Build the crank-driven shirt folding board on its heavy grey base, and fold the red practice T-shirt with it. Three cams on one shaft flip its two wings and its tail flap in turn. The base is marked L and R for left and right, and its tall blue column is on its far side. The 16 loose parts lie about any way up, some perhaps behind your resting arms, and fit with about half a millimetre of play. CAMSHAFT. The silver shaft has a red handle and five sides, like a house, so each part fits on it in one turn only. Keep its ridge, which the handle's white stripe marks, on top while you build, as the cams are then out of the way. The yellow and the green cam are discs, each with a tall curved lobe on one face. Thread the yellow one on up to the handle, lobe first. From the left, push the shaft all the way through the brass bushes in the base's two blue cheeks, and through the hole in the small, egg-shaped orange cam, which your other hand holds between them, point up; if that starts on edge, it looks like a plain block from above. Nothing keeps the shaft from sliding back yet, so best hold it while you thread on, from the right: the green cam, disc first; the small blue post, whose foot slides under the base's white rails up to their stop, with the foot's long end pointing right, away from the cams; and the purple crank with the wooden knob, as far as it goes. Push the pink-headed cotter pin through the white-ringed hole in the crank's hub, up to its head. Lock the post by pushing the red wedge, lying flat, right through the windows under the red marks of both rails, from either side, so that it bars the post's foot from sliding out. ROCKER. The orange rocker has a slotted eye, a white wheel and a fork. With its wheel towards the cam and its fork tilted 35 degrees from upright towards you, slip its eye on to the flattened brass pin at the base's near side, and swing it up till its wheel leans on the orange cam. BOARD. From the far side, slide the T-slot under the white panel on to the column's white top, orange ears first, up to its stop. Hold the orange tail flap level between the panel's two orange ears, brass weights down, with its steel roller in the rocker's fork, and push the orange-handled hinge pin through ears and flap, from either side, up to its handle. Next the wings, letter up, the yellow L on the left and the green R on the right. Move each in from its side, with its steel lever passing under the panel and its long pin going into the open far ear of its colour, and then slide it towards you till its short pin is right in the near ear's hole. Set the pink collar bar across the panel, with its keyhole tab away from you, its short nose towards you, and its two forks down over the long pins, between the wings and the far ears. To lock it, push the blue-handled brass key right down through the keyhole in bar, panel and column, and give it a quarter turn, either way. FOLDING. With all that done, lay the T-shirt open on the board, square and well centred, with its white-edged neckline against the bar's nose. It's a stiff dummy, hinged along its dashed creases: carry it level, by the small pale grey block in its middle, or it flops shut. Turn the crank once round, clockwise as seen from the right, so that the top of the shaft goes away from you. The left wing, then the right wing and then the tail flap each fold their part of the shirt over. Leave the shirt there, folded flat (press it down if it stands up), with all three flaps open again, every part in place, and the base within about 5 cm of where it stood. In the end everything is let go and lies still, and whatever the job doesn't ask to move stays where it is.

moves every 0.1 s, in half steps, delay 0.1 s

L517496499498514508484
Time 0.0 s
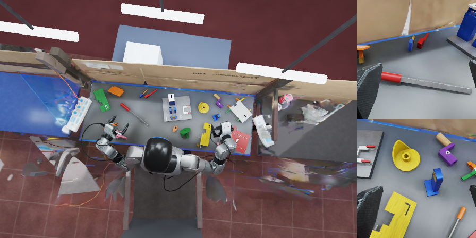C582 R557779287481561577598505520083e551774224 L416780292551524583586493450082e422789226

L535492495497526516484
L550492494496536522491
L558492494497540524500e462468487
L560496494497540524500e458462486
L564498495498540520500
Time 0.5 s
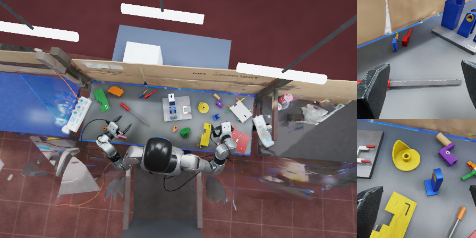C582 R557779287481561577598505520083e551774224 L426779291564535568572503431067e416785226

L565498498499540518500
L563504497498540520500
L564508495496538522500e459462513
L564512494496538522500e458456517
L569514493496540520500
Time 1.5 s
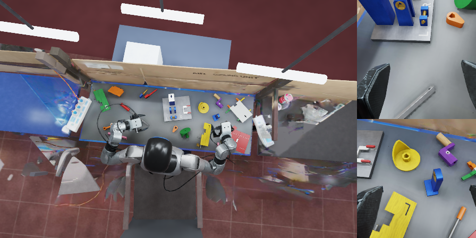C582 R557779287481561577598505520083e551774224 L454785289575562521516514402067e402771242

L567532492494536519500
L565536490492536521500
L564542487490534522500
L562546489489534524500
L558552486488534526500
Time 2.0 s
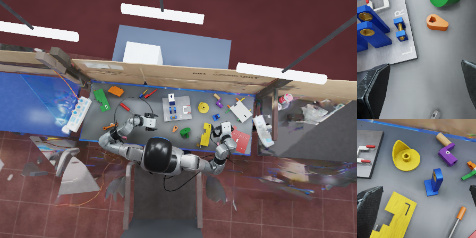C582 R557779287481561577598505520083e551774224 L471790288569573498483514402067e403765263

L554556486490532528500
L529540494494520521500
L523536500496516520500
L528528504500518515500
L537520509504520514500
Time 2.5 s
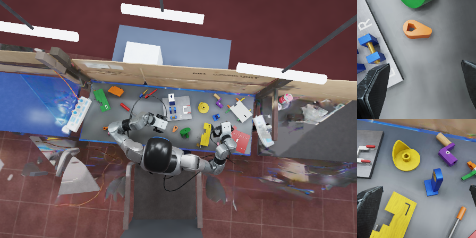C582 R557779287481561577598505520083e551774224 L481798284555581480461504408067e414766278

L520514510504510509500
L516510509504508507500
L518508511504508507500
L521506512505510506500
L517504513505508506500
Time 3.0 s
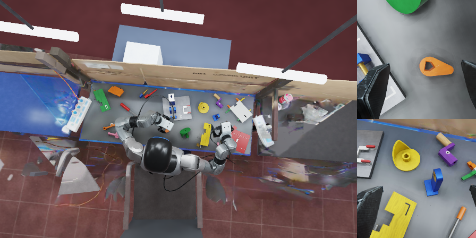C582 R557779287481561577598505520083e551774224 L485802283546584473452499412067e421766283

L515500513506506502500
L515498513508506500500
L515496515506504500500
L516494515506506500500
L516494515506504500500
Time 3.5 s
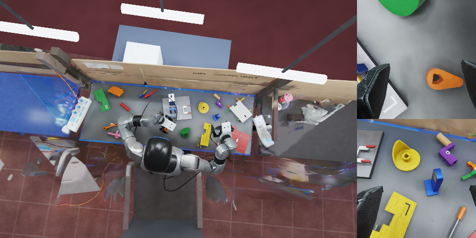C582 R557779287481561577598505520083e551774224 L487805282542586470448496415067e424767285

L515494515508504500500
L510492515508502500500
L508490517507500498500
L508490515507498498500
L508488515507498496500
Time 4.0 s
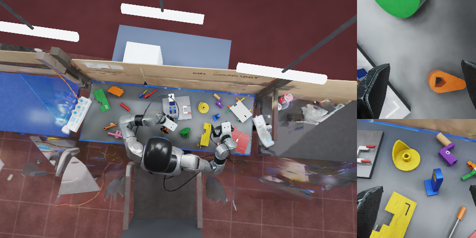C582 R557779287481561577598505520083e551774224 L487805282540586469446495416067e426766286

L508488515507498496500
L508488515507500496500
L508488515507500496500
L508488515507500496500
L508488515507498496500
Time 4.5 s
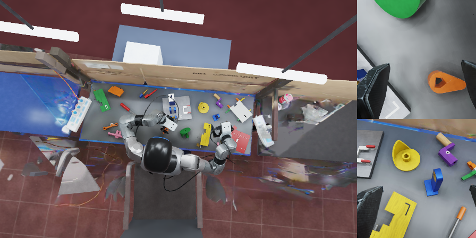C582 R557779287481561577598505520083e551774224 L487805282540586469446495416067e426766286

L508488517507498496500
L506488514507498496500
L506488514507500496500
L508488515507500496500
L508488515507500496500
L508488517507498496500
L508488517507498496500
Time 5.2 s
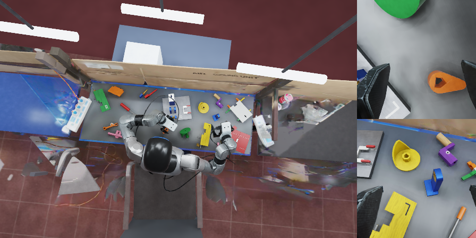C582 R557779287481561577598505520083e551774224 L487805282540586469446496416067e426767286

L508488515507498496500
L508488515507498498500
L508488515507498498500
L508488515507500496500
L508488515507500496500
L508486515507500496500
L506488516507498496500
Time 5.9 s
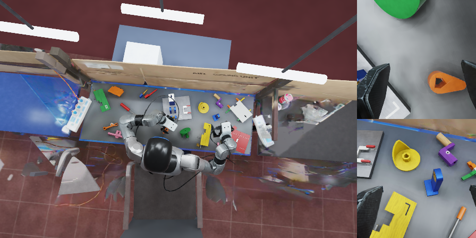C582 R557779287481561577598505520083e551774224 L488805282540586469446496416067e426767286

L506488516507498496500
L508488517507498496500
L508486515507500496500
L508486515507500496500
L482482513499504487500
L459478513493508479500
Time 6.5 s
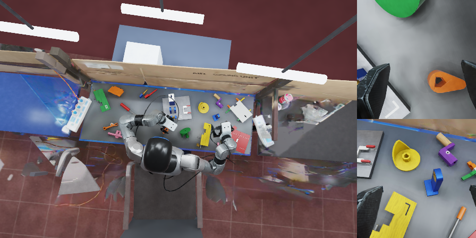C582 R557779287481561577598505520083e551774224 L486806282541586468445495416067e424766285

L454474510490510476500
L476472510495510480500
L484482512499508481500
L487492511499506481500
L484498512499506483500
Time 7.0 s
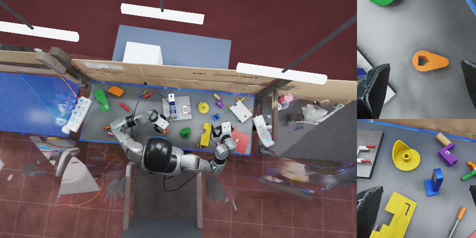C582 R557779287481561577598505520083e551774224 L477805282548577459441494419067e414766278

L490496514503506484500
L490494514503504488500
L492494514503502490500
L494492515503502490500
L496492513503500490500e494488500
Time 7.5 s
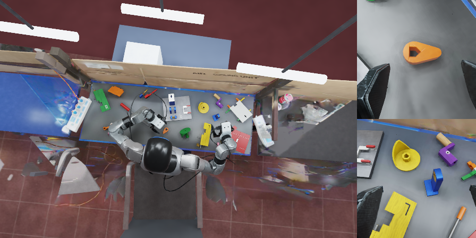C582 R557779287481561577598505520083e551774224 L473807282552572455438496422067e411767275

L496492513502500492500e494486500
L495494509500502492500
L499494510502502492500
L501492511504500495500
L503490511
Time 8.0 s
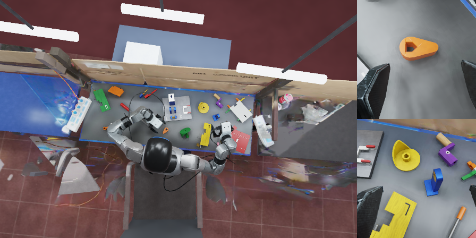C582 R557779287481561577598505520083e551774224 L472807282554570453437497423067e410767274

L503490511
L503490511
L503490511
L503490511
L503490511
L502492509
L500496506
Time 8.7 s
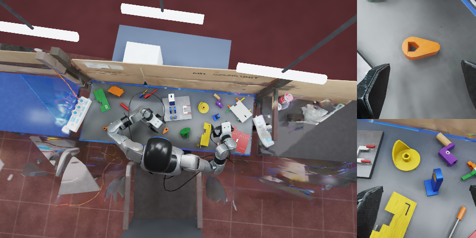C582 R557779287481561577598505520083e551774224 L472807283554570454437498422067e411767274

L501498504
L501498504
L501498502
L501498502
L501496502
L501496502
L503496503
L503496503
L501498502
hold
L501498502
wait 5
L512512493
L521522485501500498500
L520528483
L516528482
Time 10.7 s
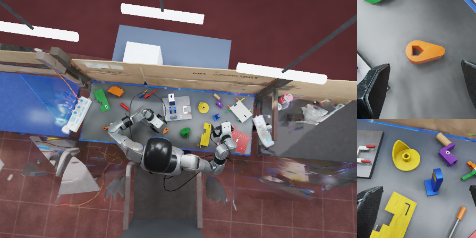C582 R557779287481561577598505520083e551774224 L475809281556570455437499422067e411768274

L513524485
L512522487
L507516490
L507514490
L505514491
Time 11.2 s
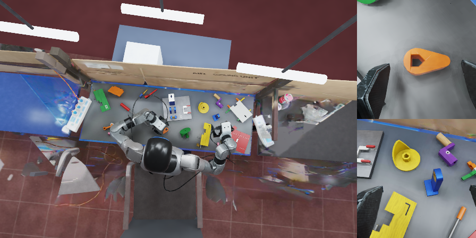C582 R557779288481561577598505520083e551774224 L477812280556570455438499422067e413770274

L505512489
L505512491
L505512489
L505512489
L503510490500502500460
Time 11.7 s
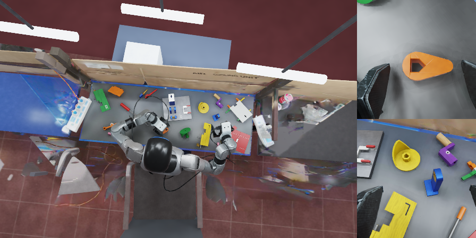C582 R557779288481561577598505520083e551774224 L479814278556570455438499422067e414771274

L502506492500502500460
L502504494500502500460
L499504496500502500460
L499504496500502500460
L499504496500500500460
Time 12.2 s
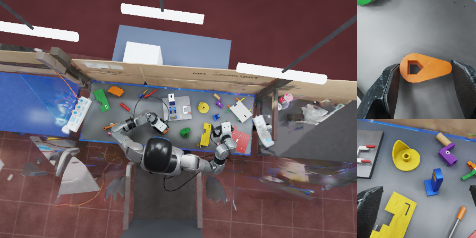C582 R557779288481561577598505520083e551774224 L479814278556570455437500422046e414772274

L499506496
L499504496
L499504496
L499504496
L499504496
L499504496
L499504498
L497504497
L499504498
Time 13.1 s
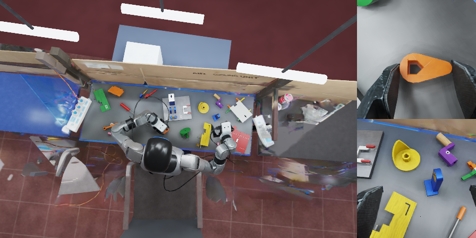C582 R557779288481561577598505520083e550774224 L479814278556569455437500422046e413771274

L499504498
L499504498
L499504498
L499504498
L499504498
L497504497
L499504498
R495490494507490510460 L499480498
R493480488512480522460 L500456500
R490476483516474530468 L507430510510496488490
R486478483516474530487 L522414519518492472490
R489484488513482520500e502490478 L518438518515494477490
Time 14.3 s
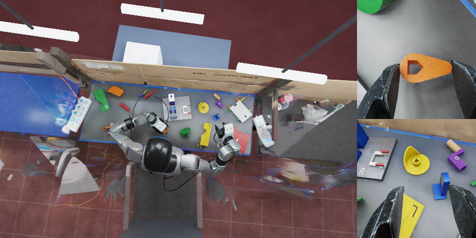C582 R556776286464551578593517532038e550774223 L479806279560570460440506420046e412769274

R487486488512482522500e503486476 L522440519517494476490
R481482488515476527500 L526436526521492471490
R477478491518472532500 L528428533526490466490
R476480491518472532500 L529432535527490464490
R469484491518472532500 L531436536527490464490e499512489
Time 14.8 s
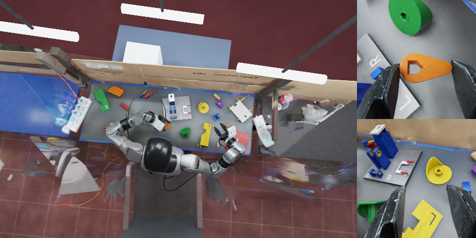C582 R553774283443534575582531548037e550773220 L484794285575561475449530419046e409767272

R465486492517470534500e502494494 L531440538527490464490e501518490
R462488493515470534500e502494494 L530444542531488465490
R460488495517470534500 L527446545533488466490
R454488499517472536500 L527452543531488465490
R450490500517472536500 L527454543529488465490
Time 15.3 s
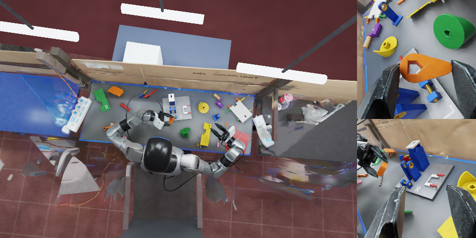C582 R545772282424510564561542567037e549774221 L490784293590544492467556424046e409770270

R441492504516472538500 L524456540528488467490
R433496508516474538500 L522456540530486467490
R425500514513478535500 L518458532528488468490
R420502517508482529500e479524507 L515460527525490472490
R422500517506486523500e483516501 L512466522521492477490
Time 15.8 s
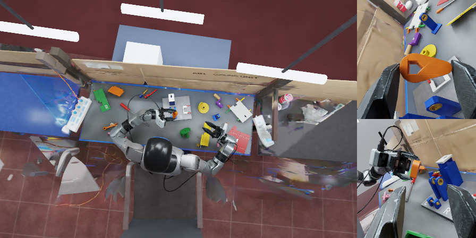C582 R531773285415484551538549579037e545780224 L495777300597522507488574434046e412775270

R422500519503494518500 L508476515515494485490
R420500525502504513500 L502486507509498492490
R418502524499506510500 L499490502
R424498524497512503500 L499490502
R433496522494514498500 L499490502
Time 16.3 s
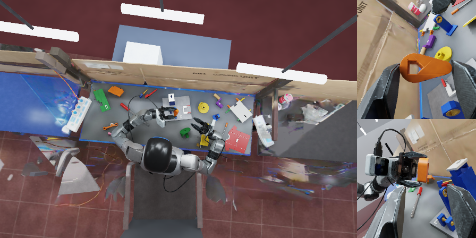C582 R515775291419478554537552577037e539785223 L496775301598516511494578438046e413776269

R443494517495516496500 L499490502
R452492513497512497500 L502490501
R465492507498506499500 L502490501
R472492504499506498500 L502490501
R474492505497508497500 L500492500
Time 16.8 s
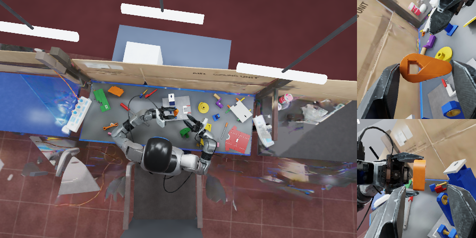C582 R507775295426483565548554569037e532788222 L496775302598516511494578438046e413776269

R474490503497508497500 L500490500
R475490501499506498500 L500490500
R477490500501504498500 L500490500
R477490500500504500500 L500490500
R479492500498504499500 L500490500
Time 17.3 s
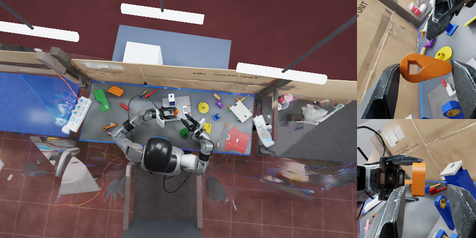C582 R505774297430487570554553565037e530789221 L496775302598516511494578438046e413776269

R480494498498504499500 L500492500
R482494499 L502494501
R485494496 L502496501
R487494496 L502496501
R487492494
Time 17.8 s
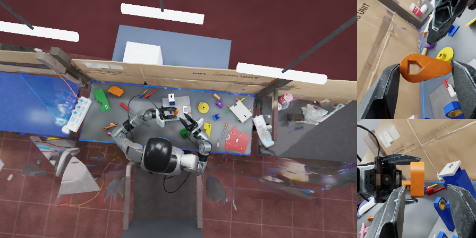C582 R503774298432489572557553562037e529789221 L496774302598515511494579439046e413776269

R489492495
R489492495
R489494495
R489492495
R489492495
R489492495
R489492495
R489492495
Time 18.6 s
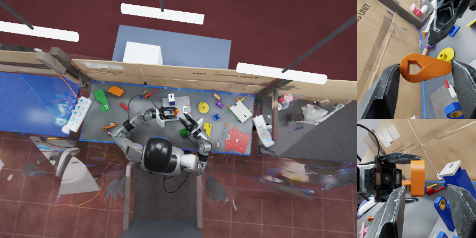C582 R503774297432489572557553562037e529789221 L496774302598515511495579439046e413776270

R491494495
R495496496
R496498499
hold
hold
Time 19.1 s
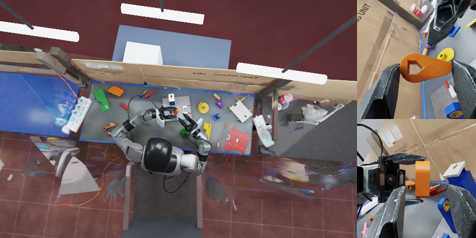C582 R502773297431488571556553564037e528790222 L496774302598515511495579439046e413776270

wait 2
R488496511
R479494521501498498500
R478494525
R481500522
R486504519
R487502517
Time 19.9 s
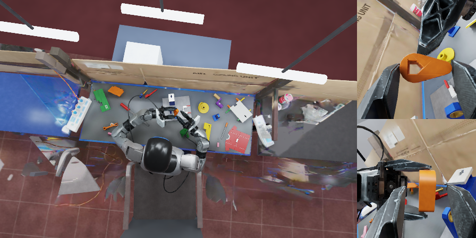C582 R498772301430487570555553565037e528791226 L496774302598515511495579439046e413776270

R489502516
R490504514
R490504514
R492502512
R492502512
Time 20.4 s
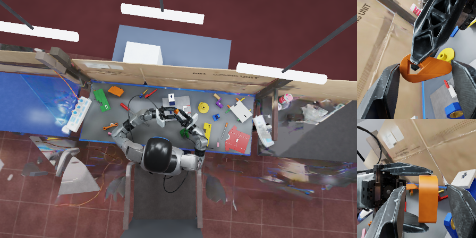C582 R495771304430487570555553565037e527791229 L496774302598515511495579439046e413776270

R495504509501500498463
R498504506501500498463
R501502502501502498477
R499500502500502500484
R499498502500502500484
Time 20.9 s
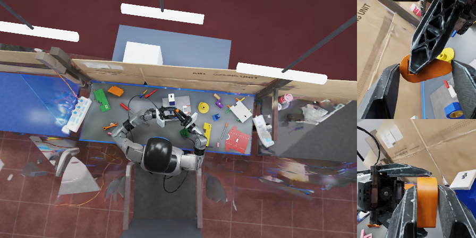C582 R495772304430488570555553564017e526791230 L496774302598515511495579438046e413776270

R499498502501500498484
hold
hold
hold
hold
hold
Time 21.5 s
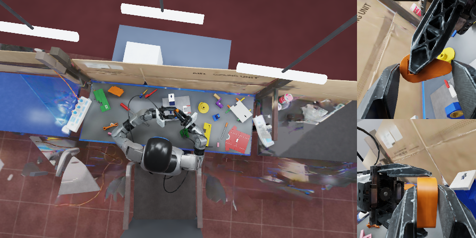C582 R495772305430488571556553564017e526791230 L496774302598515511495579439046e413776270

hold
hold
L500500500500500500517
L500500500500500500517
L482498497500500500514
L463494498
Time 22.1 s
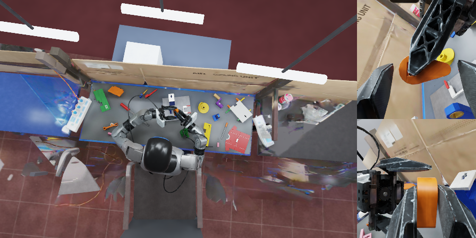C582 R494772305430489570556553564017e527791231 L496774302598515510494579439062e412775268

L443488496
L433484493
L441482510495486490477
L452482528488472482477
L460482538486464475486
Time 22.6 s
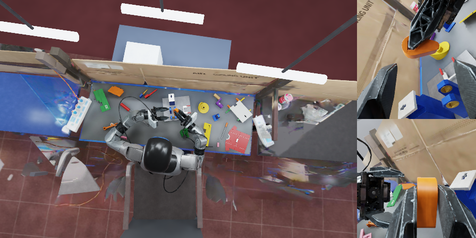C582 R494772305430489570556553564017e527791231 L483772302598512516501576435041e406772261

L462488537484464477500
L463492535484464475500
L463496533482464474500e499520460
L463498529482464474500e504524457
L463500527482464474500
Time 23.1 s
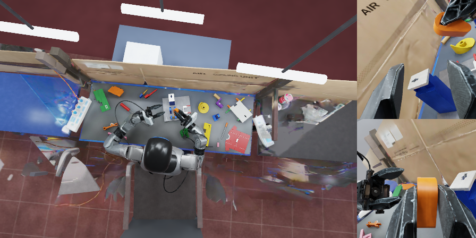C582 R494772305430488570556553564017e527791231 L476772308591497541533563430039e404775253

L464502525484464475500
L466504524484464475500
L465506521482464474500
L465508519482464476500
L464512517482464476500
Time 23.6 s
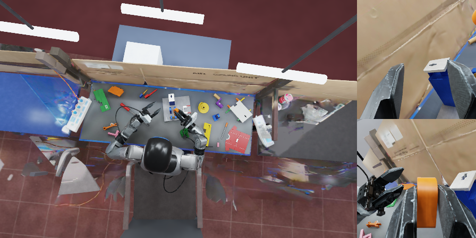C582 R494772305430488570556553564017e527791231 L468772313575487564562545436039e406779245

L465514515484466477500
L463516514482464476500
L463518512481464478500
L463520512481464478500
L464522510481464478500
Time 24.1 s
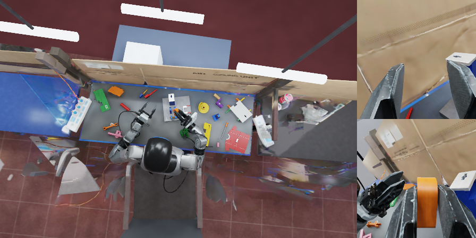C582 R494772305430488570556553564017e527791231 L460775317552484584585524452039e410783239

L462524508481464480500
L465528507481466480500
L463528504480464482500e534522475
L463530504480464482500e538522476
L462530502480464484500
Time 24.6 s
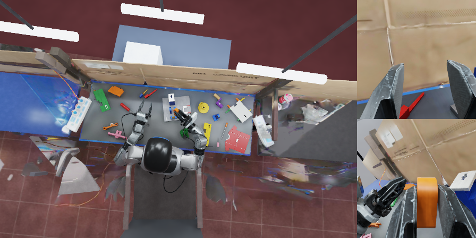C582 R494772305430488570556552564017e527791231 L451779319524489597597502476039e416788235

L460530501482464484500
L463530500482466484500
L469528499483470487500
L476524497486476492500
L488516497491486495500
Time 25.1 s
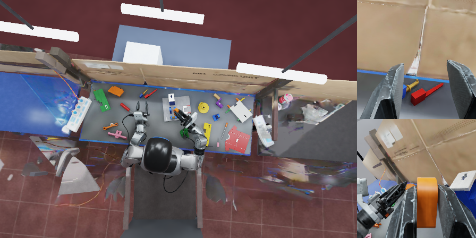C582 R494772305430488570556553564017e527791231 L443784321498499600599489502039e423791233

L491512495492488498500
L493512496492490498500
L491512493492490498500
L493510494492490498500
L495510494495492496500
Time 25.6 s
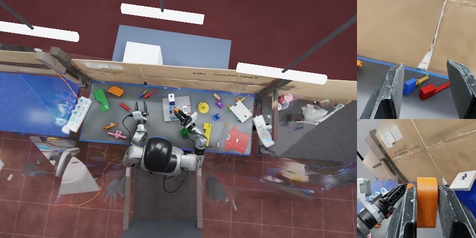C582 R494772305430488570556553564017e527791231 L440786321489504599598487512039e425792233

L495510496494492498500
L495510496494492498500
L497510495494494498500
L502510494494496500500
L504506495
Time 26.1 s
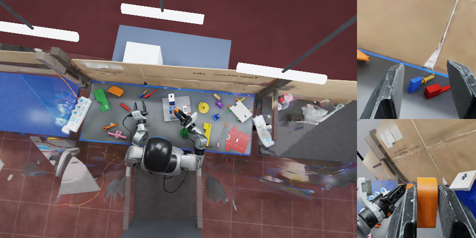C582 R494772305430488570556553564017e527791231 L438787321483506598597484518039e427793234

L506504495
L506502493
L506502493
L506502495
L506504495
L506504495
L506504493
L506504493
L508504494
L508504494
L508504494
L508504494
L508504494
L508504494
L508504494
L508504494
